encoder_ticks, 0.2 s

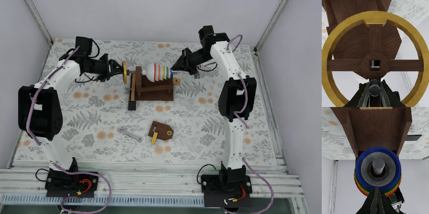R joints 10 130 124 -72 -51 105, 448 -90 177, -1 79 -61, -100 -1 0, 0. L joints -7 104 80 -30 49 -113, 426 131 180, 30 -79 -54, 94 15 30, 12. Camera -188 -18 956, 49 -2 -87, 1 -100 3
2164,3530,3464,1230,1472,3245,0,1973,3232,2963,1703,2600,766,12

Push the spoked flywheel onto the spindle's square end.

2164,3530,3464,1230,1471,3245,0,1973,3241,2970,1706,2602,766,0
